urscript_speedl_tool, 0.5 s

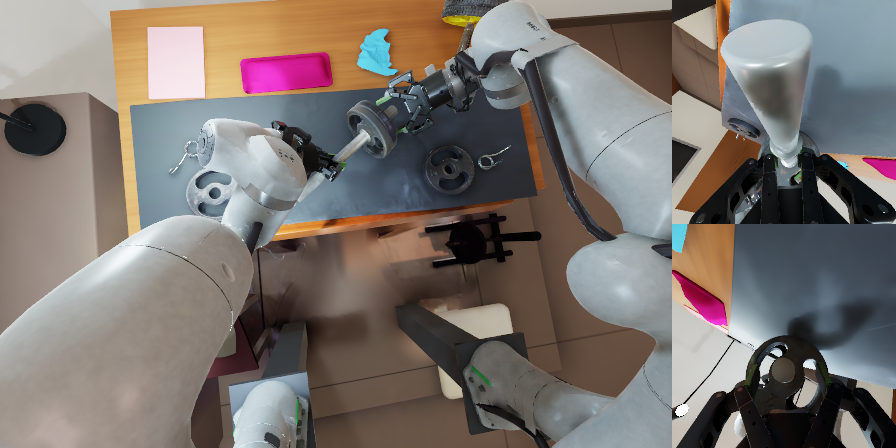R 181 668 338, -74 63 -23, 59 45 -67, 82. L 50 664 213, 64 75 16, -62 37 69, 28. Camera 737, 7 99 8, 100 -7 0

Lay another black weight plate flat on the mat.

speedl(in_tool([-0.021, -0.004, 0.021, -0.39, -0.02, 0.32]), a=5) # right
rq_move(15) # right
speedl(in_tool([0.000, 0.000, 0.000, 0.00, 0.00, 0.00]), a=5) # left
rq_move(254) # left
